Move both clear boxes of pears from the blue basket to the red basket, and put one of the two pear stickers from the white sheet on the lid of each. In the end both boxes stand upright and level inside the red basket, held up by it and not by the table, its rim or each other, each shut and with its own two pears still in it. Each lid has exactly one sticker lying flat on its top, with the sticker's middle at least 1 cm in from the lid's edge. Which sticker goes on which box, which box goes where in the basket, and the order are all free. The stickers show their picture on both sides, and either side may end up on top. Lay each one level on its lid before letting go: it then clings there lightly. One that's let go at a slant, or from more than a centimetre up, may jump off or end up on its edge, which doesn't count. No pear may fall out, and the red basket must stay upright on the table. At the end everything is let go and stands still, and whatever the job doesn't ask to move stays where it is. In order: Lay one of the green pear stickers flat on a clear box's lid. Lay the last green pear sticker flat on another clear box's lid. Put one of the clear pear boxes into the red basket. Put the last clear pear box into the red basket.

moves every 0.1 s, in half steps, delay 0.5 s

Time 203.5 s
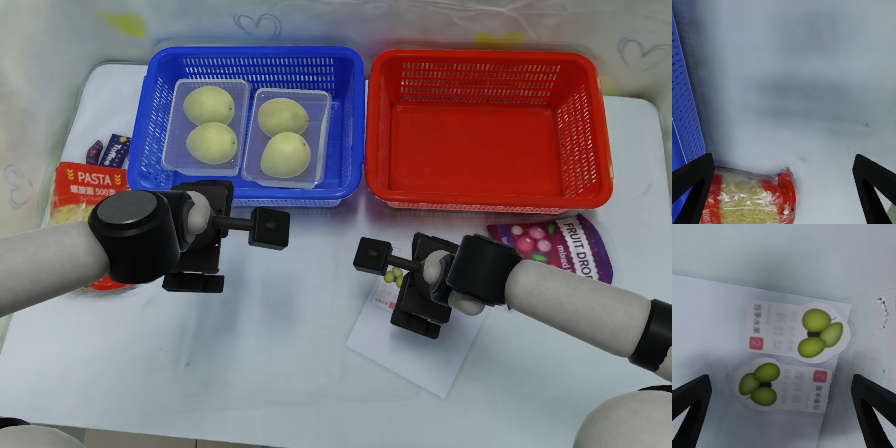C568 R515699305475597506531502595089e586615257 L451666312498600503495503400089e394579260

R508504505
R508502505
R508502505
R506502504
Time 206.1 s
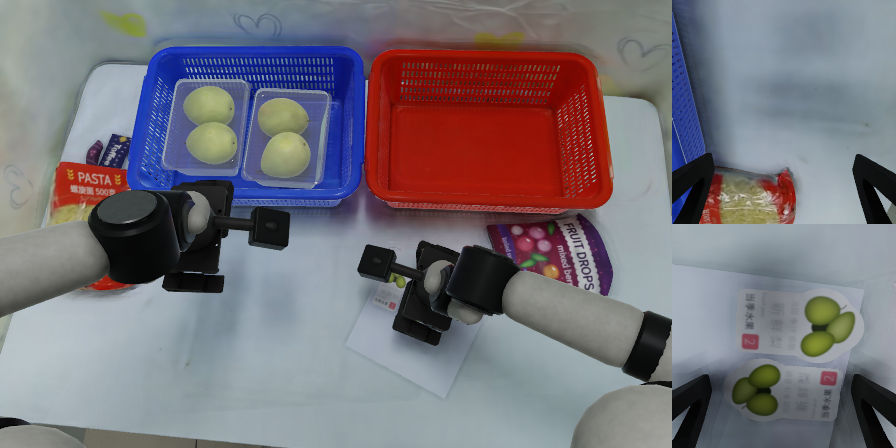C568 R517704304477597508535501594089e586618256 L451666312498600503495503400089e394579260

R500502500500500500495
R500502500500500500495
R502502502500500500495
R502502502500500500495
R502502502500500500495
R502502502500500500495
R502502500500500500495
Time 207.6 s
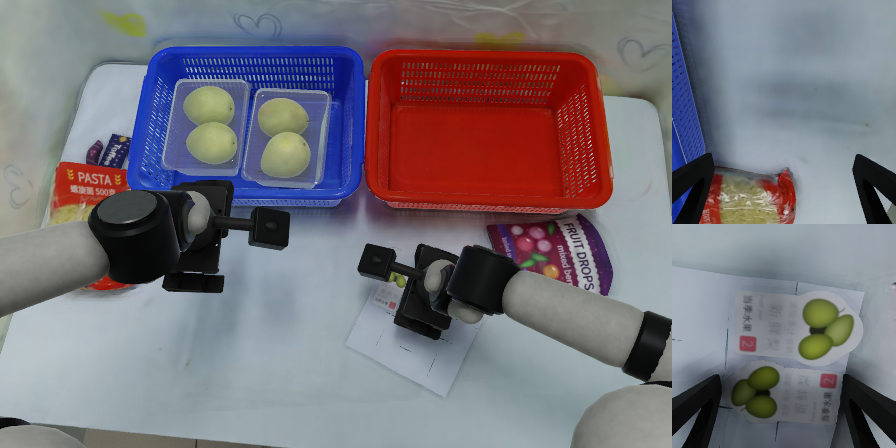C568 R517704304476597509535500594075e586618256 L451666312498600503495503400089e394579260

R500502496498500500495
R500502496498500500508
R500502496
R500502496
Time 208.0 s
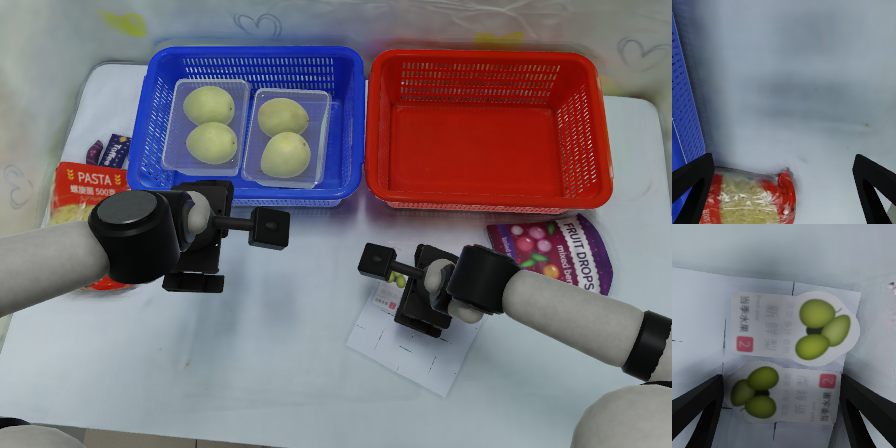C568 R517704305476597509535500594073e586618256 L451666312498600503495503400089e394579260

R502500496
R500500500
R500500500
hold
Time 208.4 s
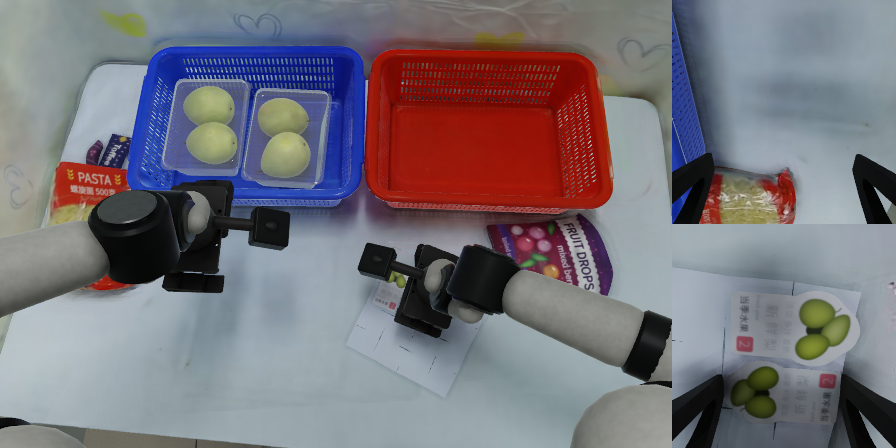C568 R517704305476597509535500594073e586618256 L451666312498600503495503400089e394579260

hold
hold
hold
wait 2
R502492500
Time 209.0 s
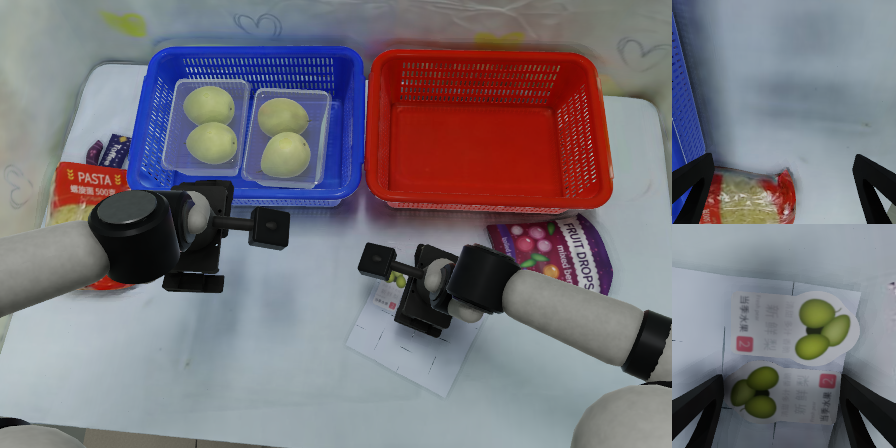C568 R517704305476597508535500594073e586618256 L451666312498600503495503400089e394579260

R502486500
R498478498
R500472498
R498478502
R500488502
R500492502
R500492502
R498494502
R498492500
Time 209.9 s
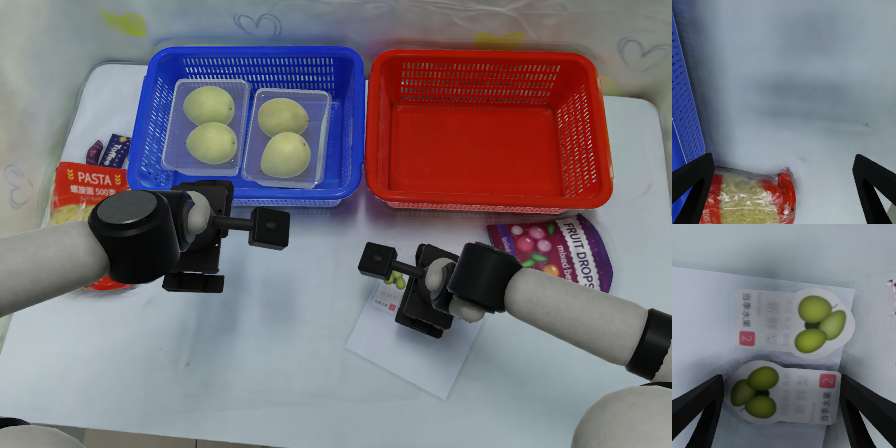C568 R517702304477597508535501594073e586617256 L451666312498600503495503400089e394579260

R498492500
R498492502
R498492502
R498492502
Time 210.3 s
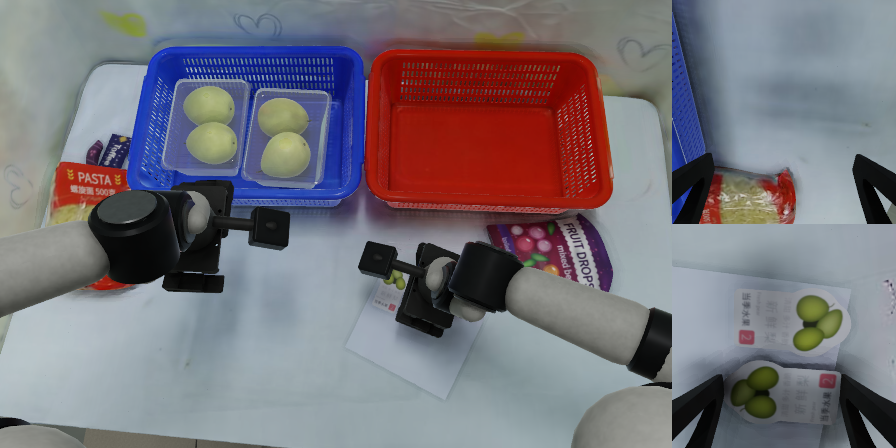C568 R518701304477597508535501594073e587617256 L451666312498600503495503400089e394579260

R498492502
R498492500
R498494502
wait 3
R498478506
R497458510502498500500
R495438518504494500500
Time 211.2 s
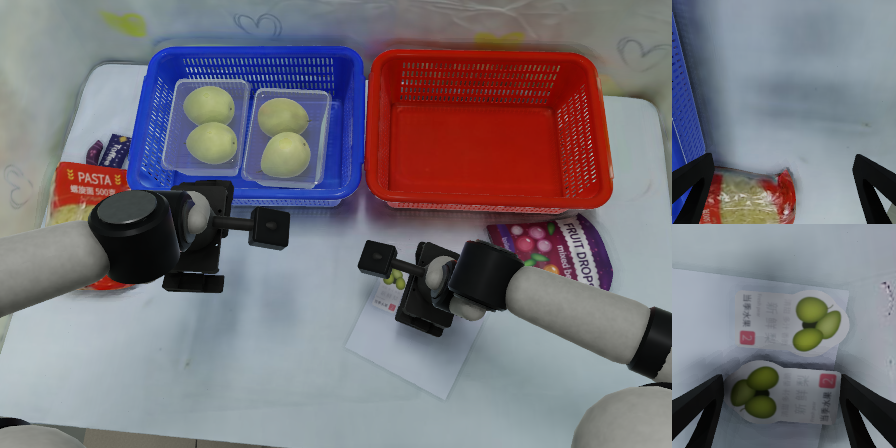C568 R517701304477597508535501594073e587616256 L451666312498600503495503400089e394579260

R497430520
R499448516 Le508480504
R497448516500496500500 Le510478503
R497442512498494500500e501450518 L502496506
R497448514e501452516 L505494510
R491448525502494500500 L502498506
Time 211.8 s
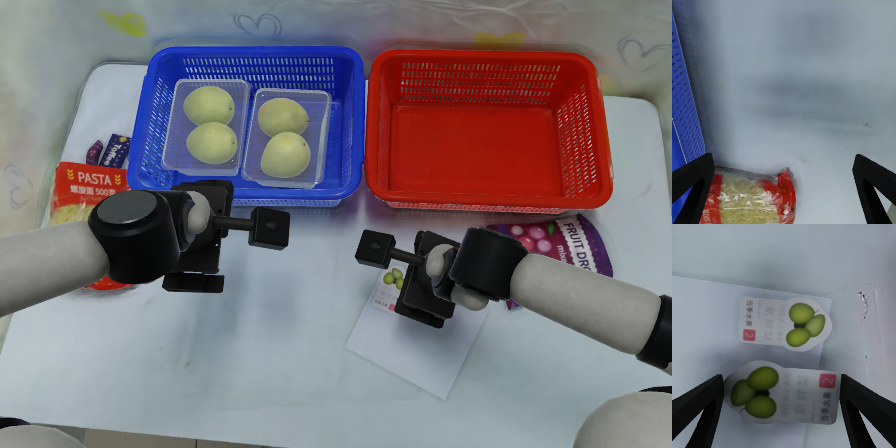C568 R517692306476597508533501594073e587612257 L451666312498600503495503400089e394579260

R484446527500490500500 L502498504
R484454525502492500500 L502500504e508484504
R474466536502488500500 Le510482503
R463476544500484500500 L502496506
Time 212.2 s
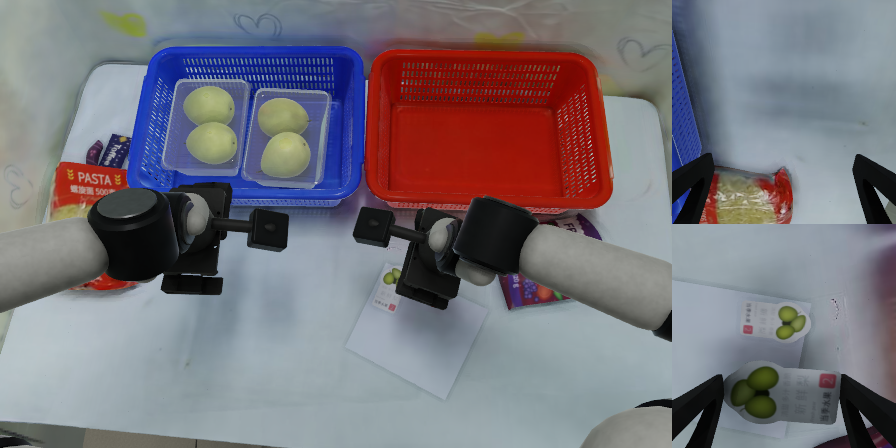C568 R516681310477597507531501595073e588605260 L450666311498600503495502400089e395576260

R465476544504486502500 L504496506
R457486543504484502500
R453498549502482500500
R459498543504484500500
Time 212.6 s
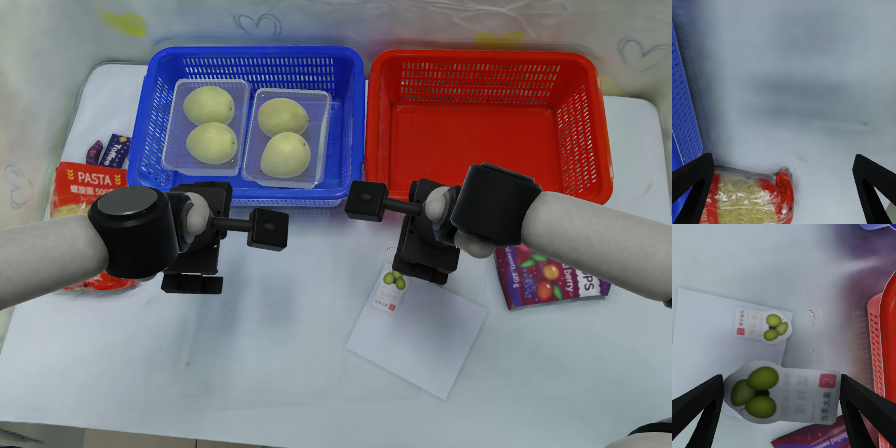C568 R514672314476597505525501597073e586597264 L450666311498600503495502400089e396575260

R452494541504482502500 L522510503500504500500e515498521
R451502545500480502500 L542520501500508500500e522508539
R458500541502484500500 L542516499500510498500
R460496535502486500500 L546520499500510498500
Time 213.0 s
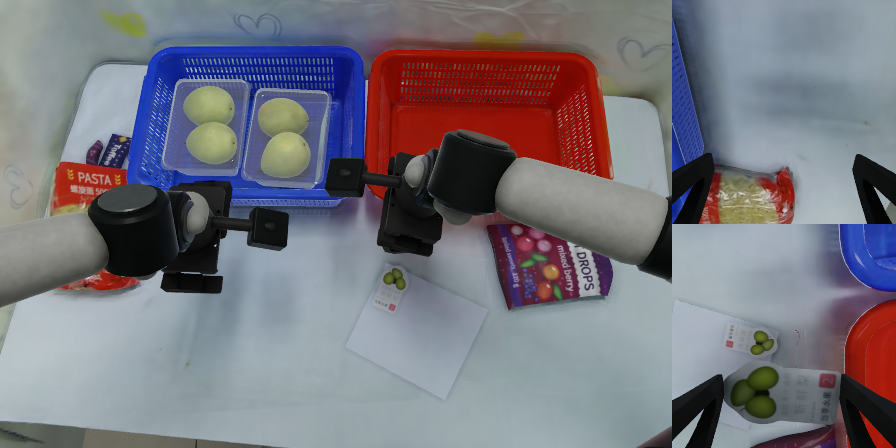C568 R508669322476597502517502599073e581595271 L450666312497600503495503400089e397574261

R458502535502484500500 L554530499500510500500
R457502543502482500500 L568536496498514500500
R454500539502482500500 L570536494498516500500
R454500541502482500500 L566536496498514500500
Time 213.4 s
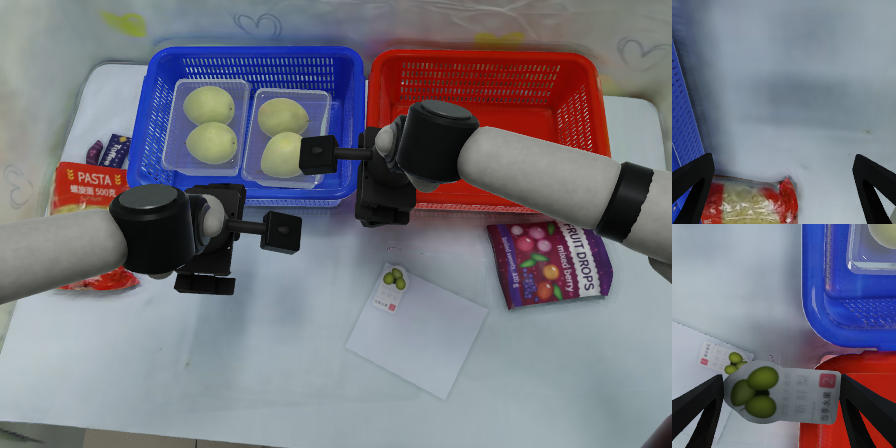C568 R501669331476597500506501600073e573595278 L455668312498600503491503400089e399575265

R454500541502484502500 L566536494498512500500
R458504537502486502500 L564536494498514500500
R458504535502488500500 L566536494498514500500
R460508531502488500500 L566536496498514500500
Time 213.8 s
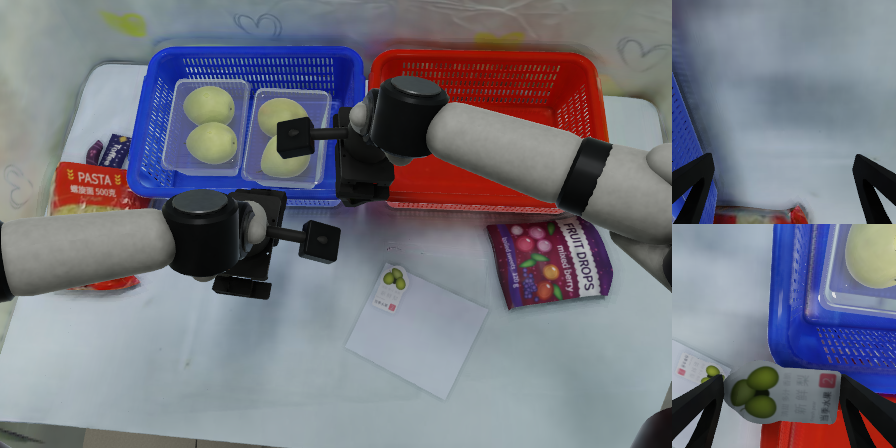C568 R494669339476597498496501600073e565595283 L466673312499600503484503401089e404581273

R460510529502490502500 L568534494498514500500
R464514526500494502500 L568536490496514500500
R467520520500494500500 L566536490496514500500
R467522516 L564536492496514500500
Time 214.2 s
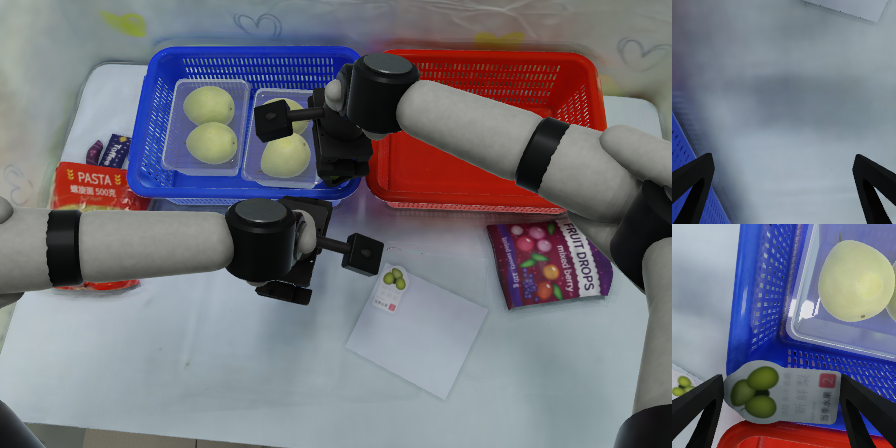C568 R487670347476597496487501599073e557596288 L479680312499600502475502403089e413589282

R467520516 L562534492498512498500
R471518514 L556530491498510498500
R478514505 L533520490498508500500
R478514505 L526518494
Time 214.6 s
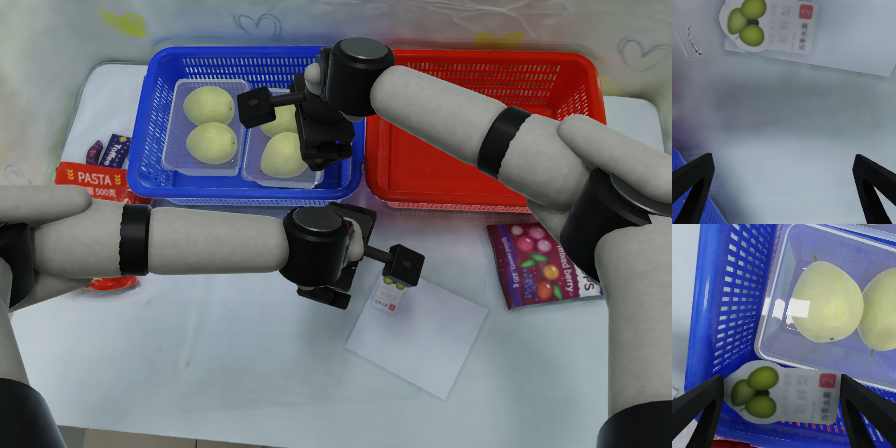C568 R481672354476597496483500599073e548597291 L492687312499600502466501406089e423596288

R481516511 L522520499
R481518509 L524522495
R480514503 L520516493
R482512503 L514514495498502500500
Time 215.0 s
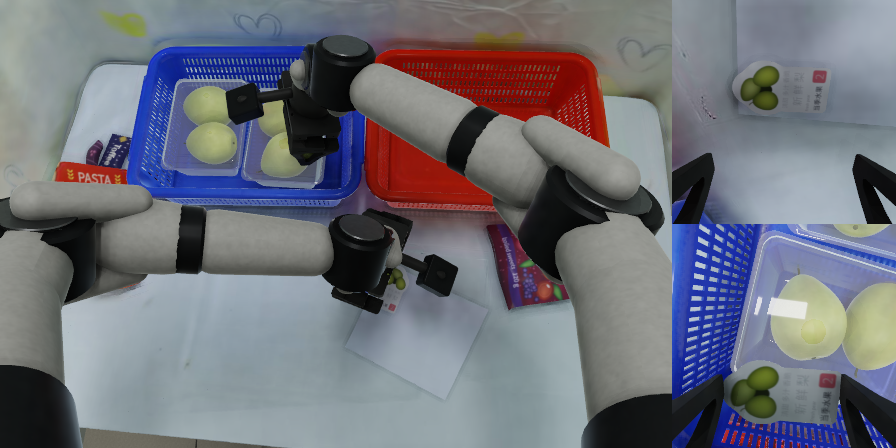C568 R477675357476597496482500598073e541599292 L503693311500600501460501408089e432602292

R484510505 L510512499
R486510503 L508512498
R486510501 L508510496
R486510501 L508510496
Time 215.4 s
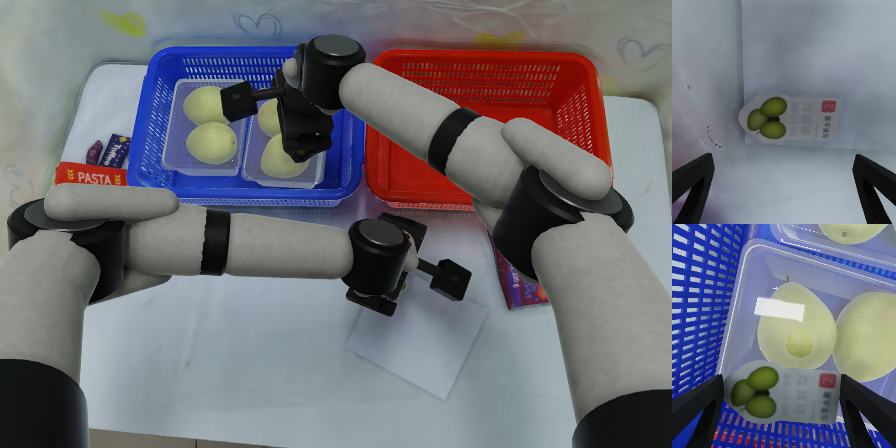C568 R474677360476597496482500598073e537601293 L508696311500600501459501409089e436605292

R488510501 L506510498
R488510501 L508510498
R490506499 L506506498
R492504496 L502502498
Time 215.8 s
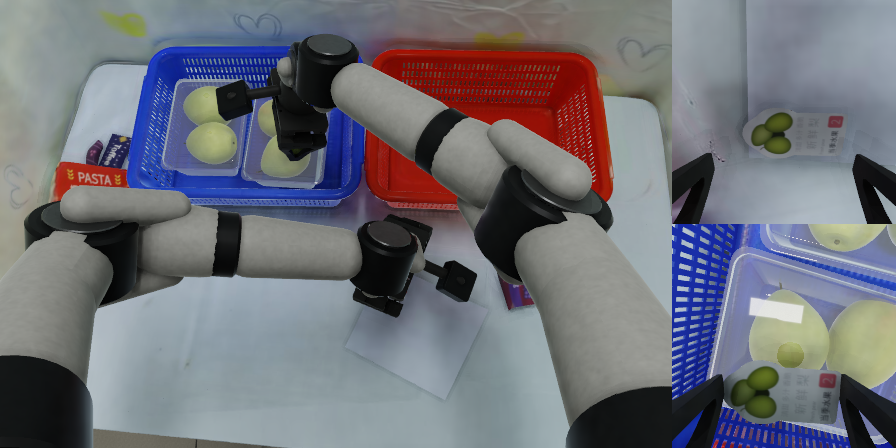C568 R473678361476597496482500598073e533601293 L510698311500600500458501409089e438607293

R494504496
R494504496
R494504496
R496504496
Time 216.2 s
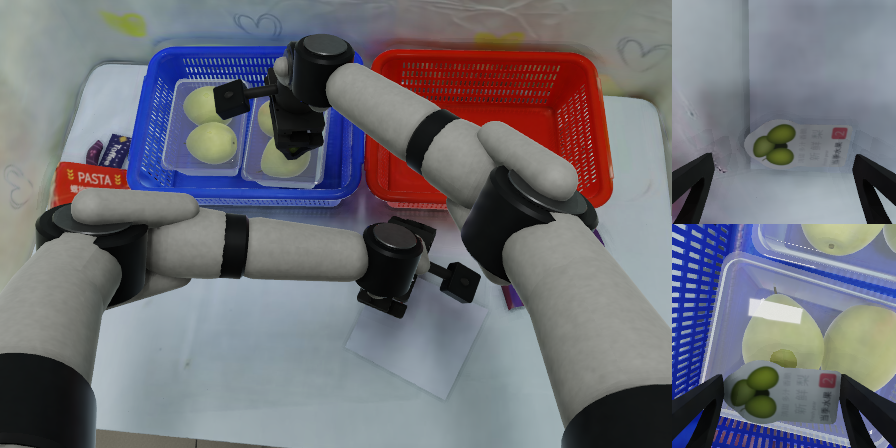C568 R472679362476597496482500598073e531602293 L511700311500600500458500409089e440609293

R494504496
R496504498
R496502498
R498502498
R498502498
R498504498
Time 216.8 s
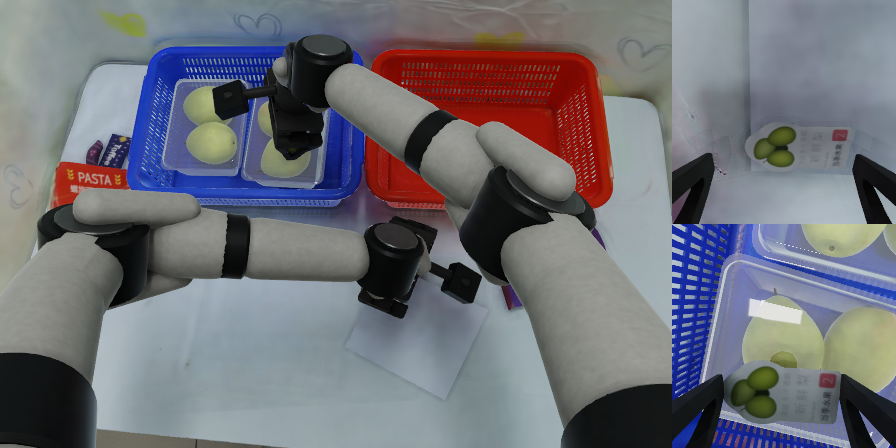C568 R471679362476597496482500598073e531602293 L511700311500600500458500409089e440609293

R498504498
R498502498
hold
R498502498
R498502498
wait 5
L498504496
L496510492
L496514492
L494514498
L496514502
L494518504
L496516502
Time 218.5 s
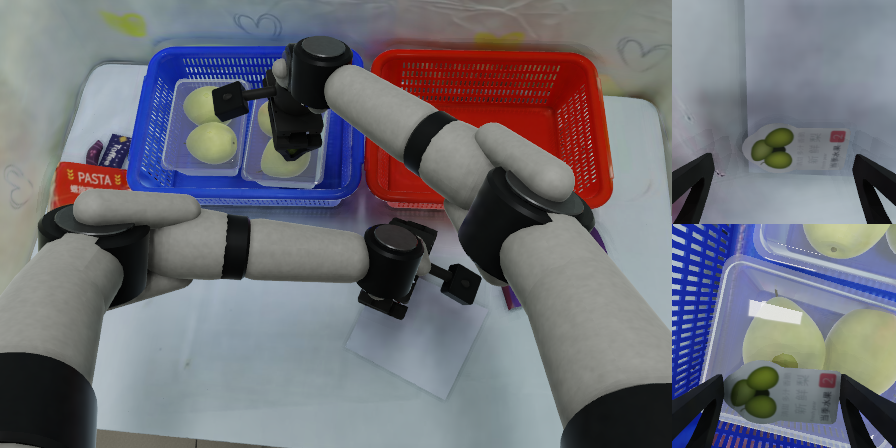C568 R471680362476597496482500598072e531602293 L511700310500600500458500409089e440609292

L498512504
L498506504
L498504504
L498502504
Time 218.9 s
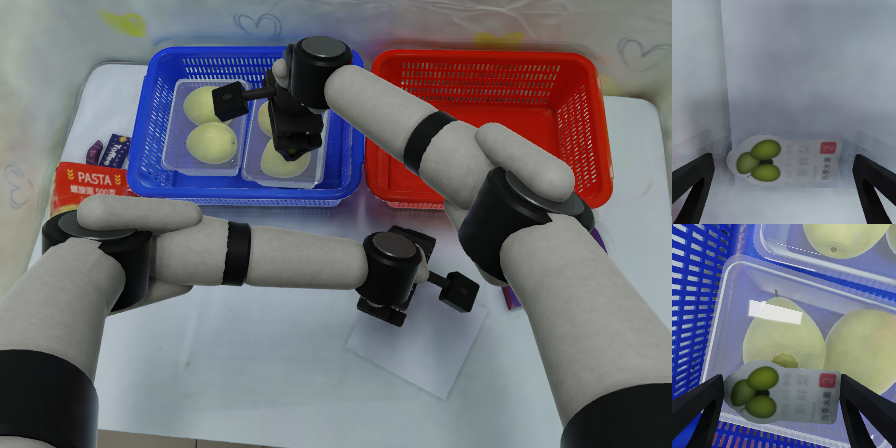C568 R471680362476597496482500598072e531602293 L511703308500600499458499409089e440611292

L498500504
L498500504
L500498504502500500495
L500496504502498500495
L500498504502498500495
L500498504502500500495
L500498506502500500495
L498498504502498500495
